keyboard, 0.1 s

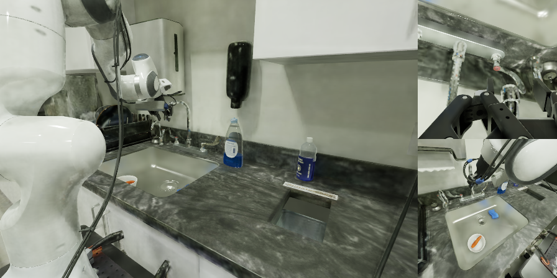R -234 190 1063, 12 82 56, -98 0 21, 50. Camera 395, 0 27 96, 100 0 0

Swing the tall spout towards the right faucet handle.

> x1
